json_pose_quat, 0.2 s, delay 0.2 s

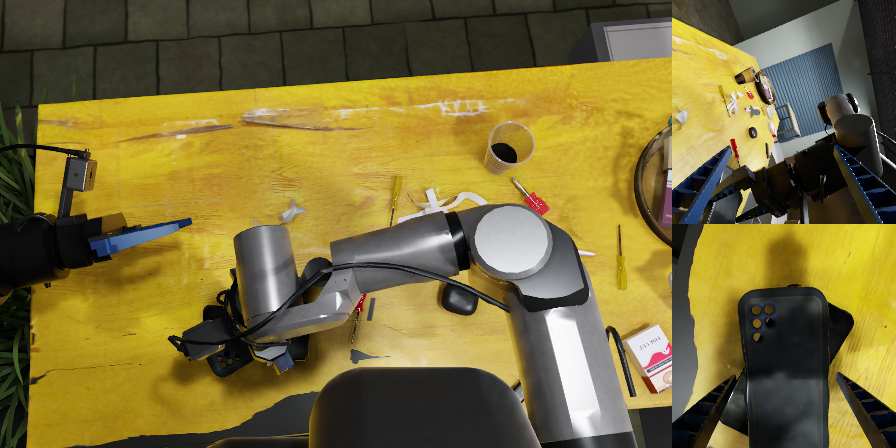R 222 146 46, -10 18 -98, 89 46 0, 100. L 341 239 209, 22 -97 0, -32 -8 94, 100. Camera 137 26 1005, 25 0 -97, 0 -100 0
{"right": {"position": [0.222, 0.146, 0.046], "rotation": [0.089, -0.515, -0.851, -0.052], "gripper": 0.100}, "left": {"position": [0.341, 0.239, 0.209], "rotation": [0.678, 0.708, -0.040, 0.196], "gripper": 0.100}}

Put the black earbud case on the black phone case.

{"right": {"position": [0.222, 0.145, 0.056], "rotation": [0.089, -0.515, -0.851, -0.053], "gripper": 0.101}, "left": {"position": [0.340, 0.239, 0.209], "rotation": [0.677, 0.708, -0.040, 0.196], "gripper": 0.101}}
